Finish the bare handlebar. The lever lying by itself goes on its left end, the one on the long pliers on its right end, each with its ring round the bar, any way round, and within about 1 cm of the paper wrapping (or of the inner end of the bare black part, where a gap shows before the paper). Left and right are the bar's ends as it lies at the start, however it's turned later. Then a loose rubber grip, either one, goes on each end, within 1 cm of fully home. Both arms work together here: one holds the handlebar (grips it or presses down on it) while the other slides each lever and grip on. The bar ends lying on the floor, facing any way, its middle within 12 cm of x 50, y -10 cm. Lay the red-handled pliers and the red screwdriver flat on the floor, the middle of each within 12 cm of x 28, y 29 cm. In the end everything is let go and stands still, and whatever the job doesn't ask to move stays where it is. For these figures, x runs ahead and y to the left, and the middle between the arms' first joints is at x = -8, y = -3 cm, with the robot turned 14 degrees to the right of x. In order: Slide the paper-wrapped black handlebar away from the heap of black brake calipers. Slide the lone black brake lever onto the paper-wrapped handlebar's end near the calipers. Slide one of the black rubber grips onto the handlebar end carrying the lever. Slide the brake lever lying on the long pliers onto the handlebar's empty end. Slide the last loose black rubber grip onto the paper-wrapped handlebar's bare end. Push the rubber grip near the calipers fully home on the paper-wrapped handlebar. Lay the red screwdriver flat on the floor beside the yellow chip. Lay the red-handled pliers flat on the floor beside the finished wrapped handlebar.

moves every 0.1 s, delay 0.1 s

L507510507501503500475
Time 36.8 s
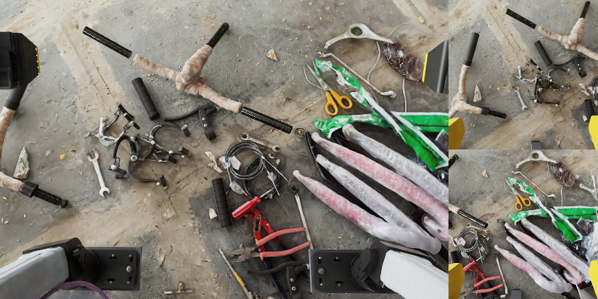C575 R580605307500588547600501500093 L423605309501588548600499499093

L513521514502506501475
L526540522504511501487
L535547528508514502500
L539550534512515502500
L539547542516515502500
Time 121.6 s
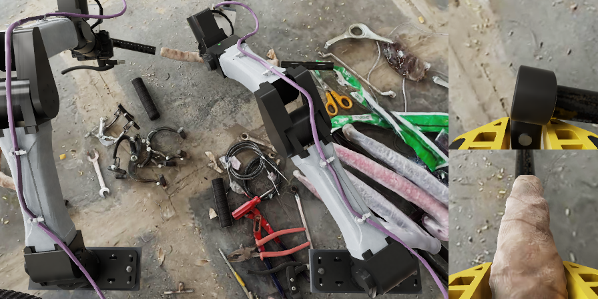C575 R496716383502577563599508488046 L417710374493592539599504510020

R500503499 L486503497499497500490
R500503499 L489502497
R500503499 L489502497
R500503500 L488503497
R500503499 L488503497
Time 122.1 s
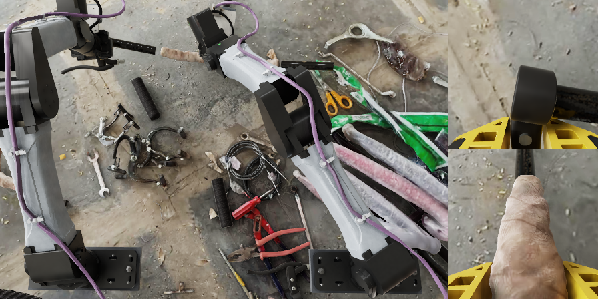C575 R496716383502577563599508488046 L417710374493592539599503510020

R500502500 L488503497
R500503500 L488503497
R500503499 L488503497
R499503499 L489503497
R500503499 L489503497
R500503500 L490503497
R500503500 L492503497
R500503500 L493503497
R500503499 L493503498
R500503499 L493503498
R500503499 L494503498
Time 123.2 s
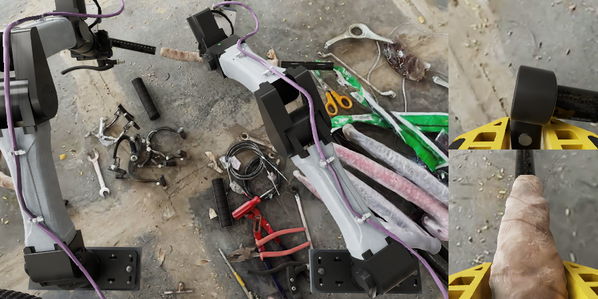C575 R496716383502577563599508488046 L417710374494592539599502510020

R500503499 L495503498
R500503499 L497502498
R500503500 L499502498
R500503500 L499502498
R500503500 L499502498
R500503499 L499502499
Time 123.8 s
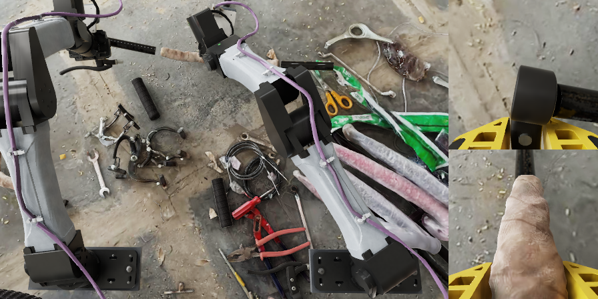C575 R496716383502577563599508488046 L416710373494592539599502511020

R500503499 L500502499
R500503499 L500502499
R500503500
R500503500
R500503499
R500503499 L501499501
R500503499 L501498502
R500503499 L501498502
R500503499 L501498502
R500503499 L501499501
R500503499 L500501500
R500503500
R500503499
R500503500
R500503499
R500503500
R500503499
R500502500
R500503500
R500503499 L500499501
R500503499 L501498502
R500503499 L501498502
R500503499 L501498502
R500503499 L500499501
R500503500 L500500499
R500503499
R500503499
R500503499
R500503500
R500503499
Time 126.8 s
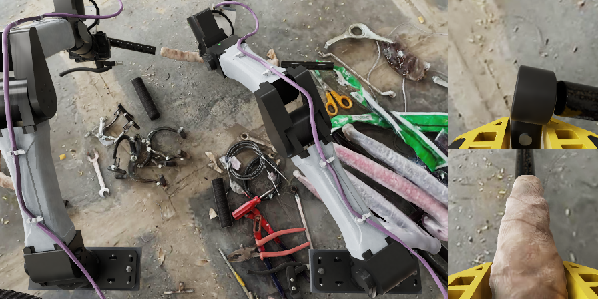C575 R496716383502577563599508488046 L416711373493592538599503512020

R500502499 L500498501
R500503499 L500498502
R500503500 L500498502
R500503499 L500498501
R500502500 L500498501
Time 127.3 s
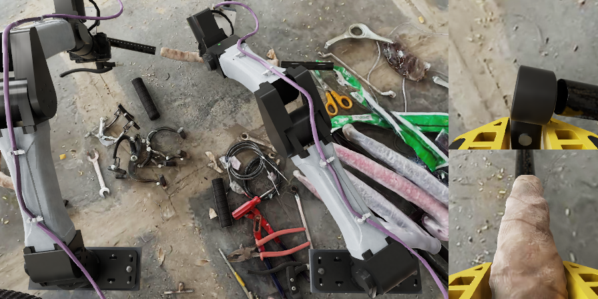C575 R496716383502577563599508488046 L416711373493592538599503512020

R500503499 L500498501
R500503499 L500498501
R500503499
R500503499
R500503500
R500503499
R500503499
R500503499
R500503500
R500503499 L500497502
R500503499 L501495504
R500503499 L501495504
R500503499 L501495504
R500503499 L500497503
R500503499 L500498501
R500503500
R500503500
R500502500
R500503499
R500503499
R500503499
R500503499
R500503499
R500503499 L500498501
R500503499 L501496503
R500503500 L501496503
R500503499 L501496503
R500503499 L500498501
R500503499 L500500498
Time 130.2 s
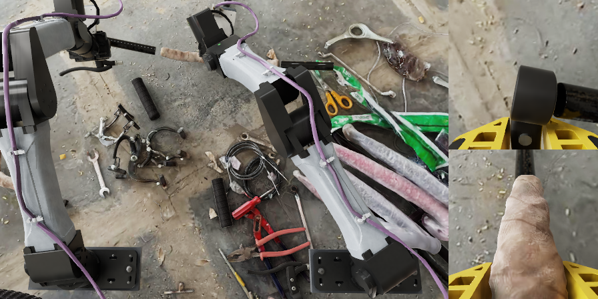C575 R496716383502577563599508488046 L415711373493592539599503512020

R500503500
R500503500
R500503499
R500503499
R500503499
R500503499
R500503499
R500503499
R500503500
R500503499 L500498502
R500503499 L500498502
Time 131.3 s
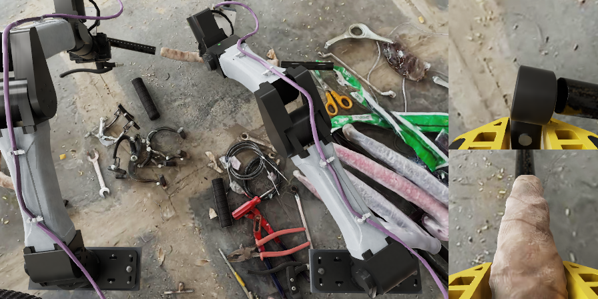C575 R496716383502577563599508488046 L416711372493592538599503512020

R500502499 L500498502
R500503499 L500498502
R500503499 L500498502
R500503499 L500498502
R500503500 L499498502
R500503499 L500498502
R500503499 L500498502
R500503499 L499498502
R500503500 L500498502
R500503500 L500498502
R500503499 L499498502
R500503499 L500498502
R500503499 L500498502
R500503499 L500498502
R500503499 L500497503
R500503499 L500496505
R500503500 L500496505
R500503499 L500496504
R500502499 L500500500
R500503499 L500502497
R500503499 L500502497
R500503500 L500502497
R500503500 L500502497
R500503499 L500502497
R500503499 L500502497
R500503499 L500502497
R500503499 L500502497
R500502500 L500502497
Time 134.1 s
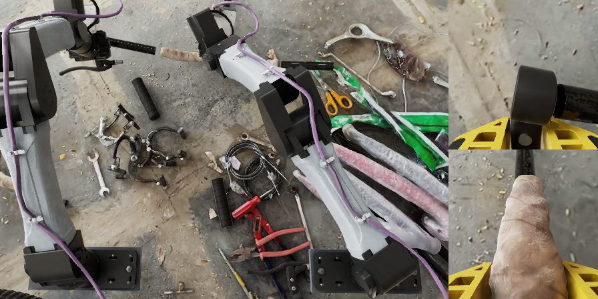C575 R496716383502577563599508488046 L415711373493592539599503512020

R500503499
R500503499
R500503499
R500503499
R500503500 L500498502
R500503500 L501496504
R500503500 L501496504
R500503499 L501496504
R500503499 L500498502
R500503499 L500499501
R500503500
R500503499
R500503499
R500503499
R500503499
R500502499
R500503499
R500503499
R500503499 L505499501501501500490
R500503499 L510499502501502500490
R500503499 L512499502501503500490
R500503499 L514499502501503500490
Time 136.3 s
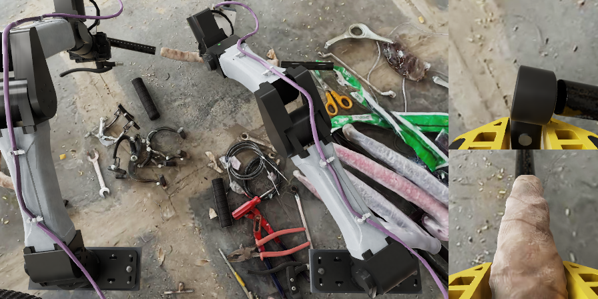C575 R496716383502577563599508488046 L416711373493592538599503511020

R500503500 L512500502
R500503499 L508500501
R500503499 L508500501
R500503499 L508500501
R500503500 L508500501
R500503500 L507500501
R500503499 L507500501
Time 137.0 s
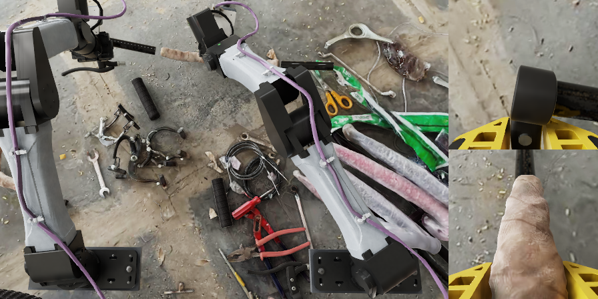C575 R496716383502577563599508488046 L417711373492592538599504511020

R500503499 L507500501
R500503499 L507500501
R500503499 L507500501
R500503499 L506500501
R500503499 L506500501
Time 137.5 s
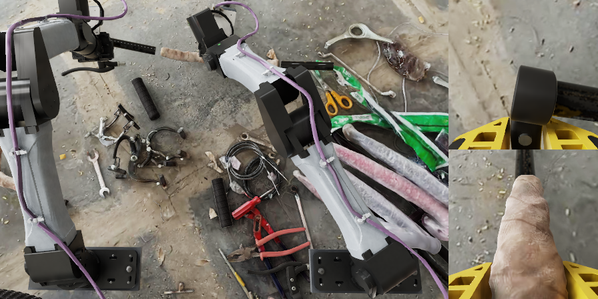C575 R496716383502577563599508488046 L417711373491592539599505511020

R500502500 L506500501
R500503499 L506500501
R500503499 L506500501
R500503499 L506500501
R500503499 L505500501
R500503499 L505500501
R500503500 L503498500
R500503500 L500496500500500499490
R500503499 L500495500
R500502499 L499495500
R500503499 L501497500
R500503499 L502498500
R500503499 L504500501500501499490
R500503499 L507501501500502499490
R500503499 L507501501
R500503499 L507501501
R500503500 L506501501
R500503500 L507501501
R500503499 L506501501
R500503499 L506501501
R500503499 L507501501
R500503499 L507501501
R500503499 L496500500500500499490
R500503499 L485500498500498499490
R500503500 L483500498500497499490
R500503499 L481500498500497499490
R500503499 L482500498500497499490
R500503499 L483500498
R500503499 L486500498
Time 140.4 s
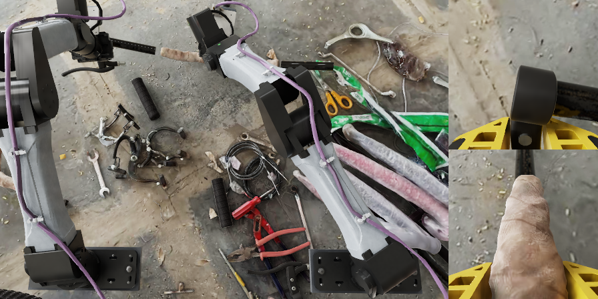C575 R496716383502577564599508488046 L417711373493592539599503511020

R500503500 L488500499500498501490
R500503499 L488500499
R500503499 L488500499
R500503499 L488500499
R500503499 L488500499
R500503500 L488500499
R500503499 L488500499
R500503500 L489500499
R500503499 L490500499
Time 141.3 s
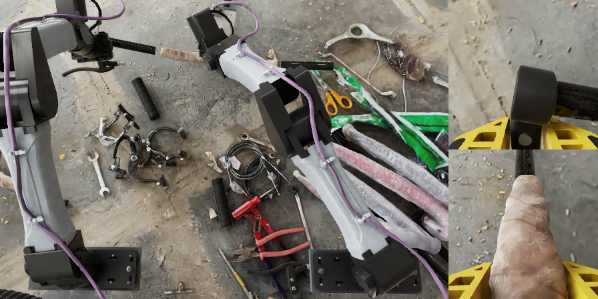C575 R496716383502577564599508488046 L417711373494592539599501511020

R500502499 L492500499
R500503499 L492500499
R500503499 L492500498
R500503499 L493500498
R500503499 L494500498
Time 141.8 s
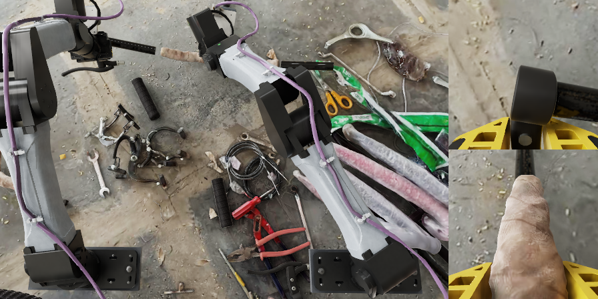C575 R496716383502577564599508488046 L416711373494592539599501511020

R500503500 L497500499
R500503499
R500502499
R500503499
R500503499
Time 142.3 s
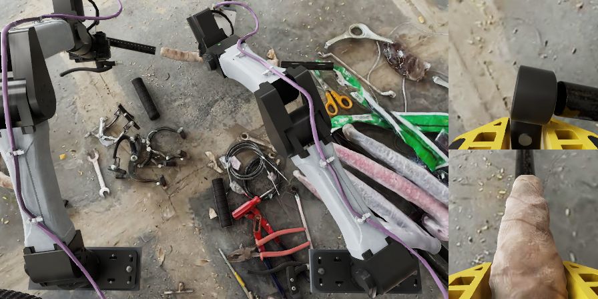C575 R496716383502577564599508488046 L415711373493592539599502512020

R500503499
R500503499
R500503500
R500503499
R500503499 L506500500499501500490
R500503499 L512500501499503500490
R500503499 L514500501499503500490
R500503499 L516500501499503500490
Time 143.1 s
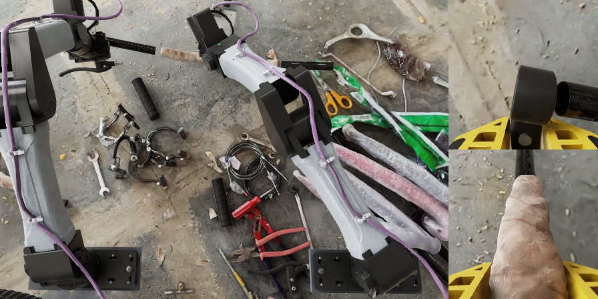C575 R496716383502577564599508488046 L416711373493592539599503511020

R500503500 L513500501
R500503499 L508500500
R500502500 L507501500
R500503499 L508501500
R500502500 L508501500
R500503499 L508500500
R500503499 L508500500
R500502499 L507501500
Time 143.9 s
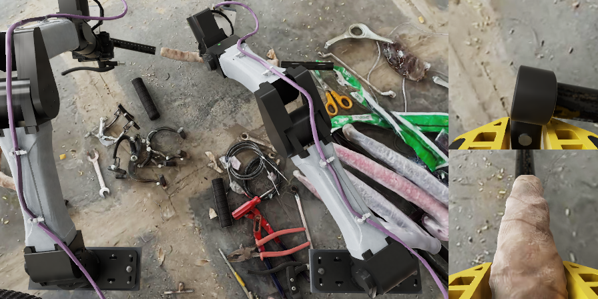C575 R496716383502577564599508488046 L417711373491592539599505511020

R500503499 L507500500
R500503499 L506500500
R500503499 L506501500
R500503499 L506501500
R500503499 L506501500
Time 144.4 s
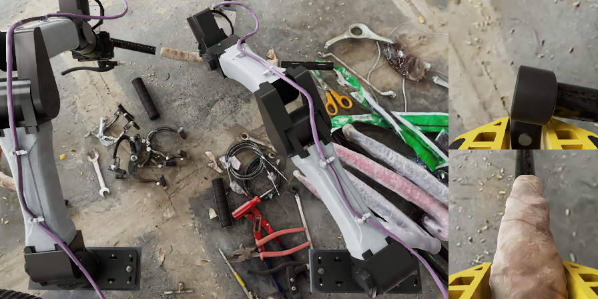C575 R496716383502577564599508488046 L417710373491592539599505511020

R500503499 L506501500
R500503499 L506501500
R500503499 L505501500
R500503499 L505501500
R499503499 L505501500
R500503499 L505501500
R500502499 L505501500
R500503499 L505501500
R500503499 L502499500
R500503499 L499497499
R500503499 L499497499500500498490
R500503499 L499496499
R500503499 L500498499
R500503499 L501499500
R500503499 L504501500500502498490
R500503499 L506502500
R500503499 L506502500
R500503499 L506502500
R500503500 L506502500
R500503499 L506502500
R500503500 L506502500
R500503499 L506502500
R500502500 L506502500
R500503499 L506502500
R500503499 L495502499500500498490
R500503499 L484501498500498498490
R500503499 L482501497500497498490
R500503499 L480501497500497499490
R500503499 L482501497500497501490
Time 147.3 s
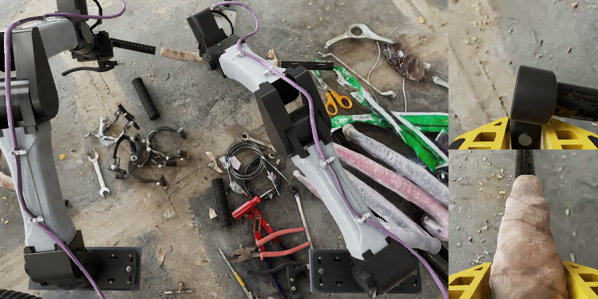C575 R496716383502577564599508488046 L417710373494592539599502511020

R500502499 L483501497500497502490
R500503499 L485501498500497502490
R500503499 L487501498500498502490
R500503499 L487501498500498502490
R500503499 L487501498500498502490
R500503499 L487501498500498502490
R500503499 L487501498500498502490
R500503499 L487501498500498502490
R500503499 L488501498500498503490
R500503500 L488501498500498503490
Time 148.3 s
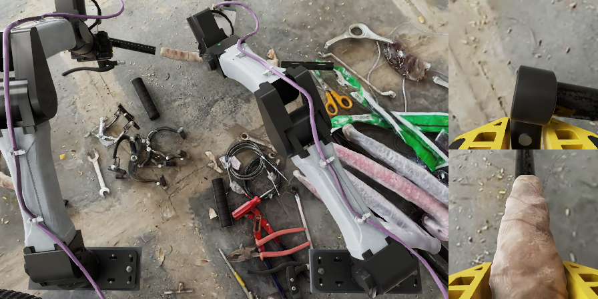C575 R496716383502577564599508488046 L417710373495592539599501511020

R500503499 L489501498500498503490
R500503499 L490501498500498503490
R500503499 L492501499500498503490
R500503499 L492501499500498503490
R500503499 L492501499500498503490
R500503499 L493501499
R500503499 L494501499
R500502500 L497501499
R500503500
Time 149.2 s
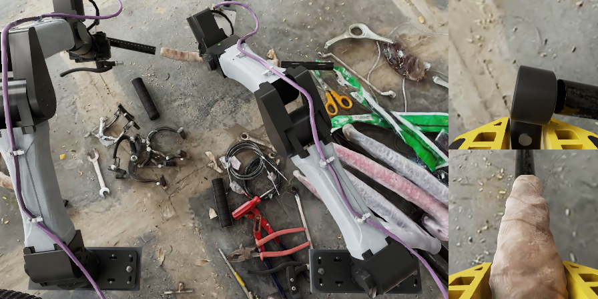C575 R496716383502577564599508488046 L415711372493592538599502512020

R500503499
R500503499 L500499502
R500502499 L501499502
R500503499
R500503499
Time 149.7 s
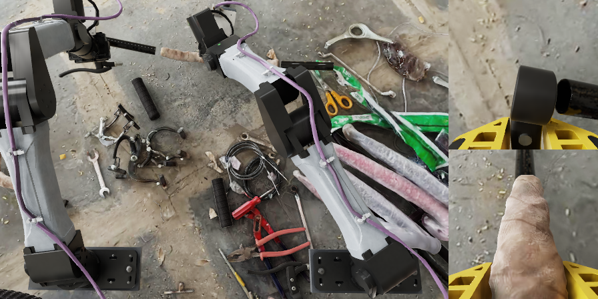C575 R496716383502577564599508488046 L415711373492592539599503512020

R500503499
R500503499 L501498502
R500503499 L502497503
R500503499 L502497503
R500503499 L502497503
R500503499 L501498502
R500503499 L500500500
R500503499
R500503499
R500503499
R500502499
R500503499
R500503499
R500503499
R500502499
R500502499 L501498502
R500503499 L502496503
R500503499 L501496503
R500503499 L500496503
R500503500 L499498501
R500503499 L499499500
R500502499
R500502499
R500503499
R500503499
R500503499
R500503499
R500503499
R500503499
R500503499 L501498501
R500503499 L501497503
R500503499 L501497503
R500503500 L500497503
R500503499 L499499500
R500502499 L499501497
R500503499 L500502497
R500503499 L501502497
R500503499 L501502497
R500503499 L501502497
R500503500 L500502497
R500503499 L501502497
R500503499 L501502497
R500503499 L501501497
R500503499 L500502497
R500503499 L500501498
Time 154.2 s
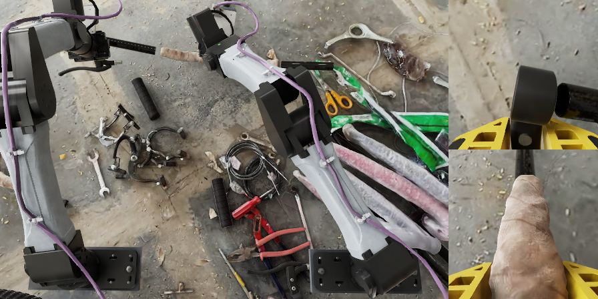C575 R496716383502577564599508488046 L415711373492592539599503512020

R500502499
R500503499
R500503500
R500503500 L506500500500502500490
R500503499 L513500501500503500490
R500503499 L515500502500503500490
R500503499 L517498503500504500490
R500503499 L513498503
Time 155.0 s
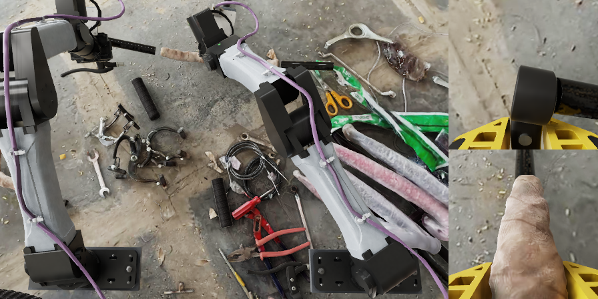C575 R496716383502577564599508488046 L417711372492592538599504511020

R500503499 L509498502
R500503499 L509498502
R500503499 L509498502
R500503499 L509498502
R500503499 L509498502
R500503499 L508498502
R500503499 L508498502
R500503499 L508498502
R500503499 L508498502
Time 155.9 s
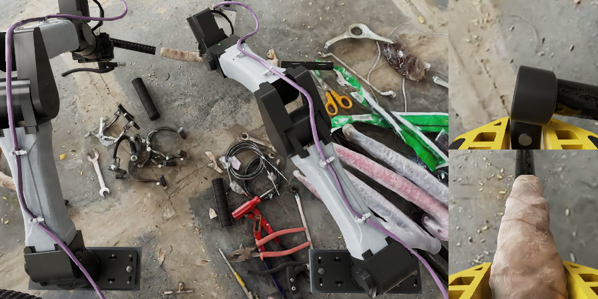C575 R496716383502577564599508488046 L417711372491592538599505511020

R500503499 L507498502
R500503499 L507498502
R500503499 L507499502
R500503499 L507498502
R500503499 L497499501500500498490
R500503499 L487498500500498498490
R500503499 L485499499500497498490
R500503499 L482499499501497498490
R500503499 L484499499501497499490
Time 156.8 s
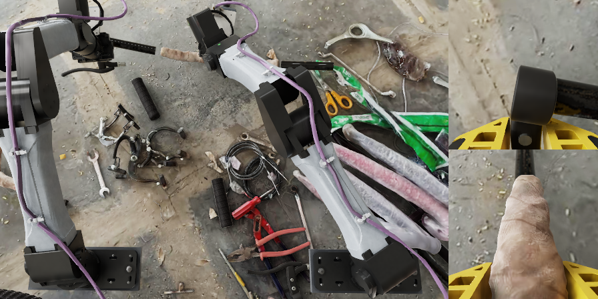C575 R496716383502577564599508488046 L417711372492592538599504511020

R500502499 L485499499
R500503499 L487499500
R500503499 L490499500500498500490
R500503499 L490499500
R500503499 L489499500
R500503499 L489499500
R499502499 L489499500
R499503499 L489499500
R500503499 L489499500
R500503499 L490499500
R500503499 L490499500
R500503499 L490499500
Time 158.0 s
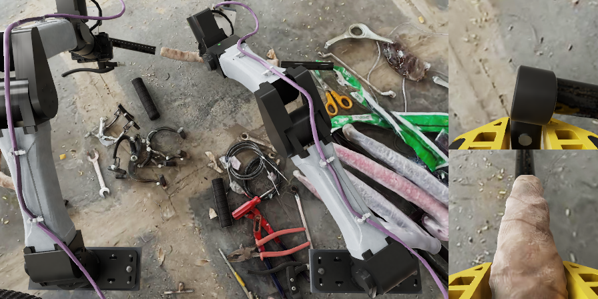C575 R496716383502577564599508488046 L417711372494592538599502511020

R501503499 L492499501
R501503499 L494499501
R500503499 L494499501
R500503499 L494500502
R500503499 L494500502
R500503499 L494500502
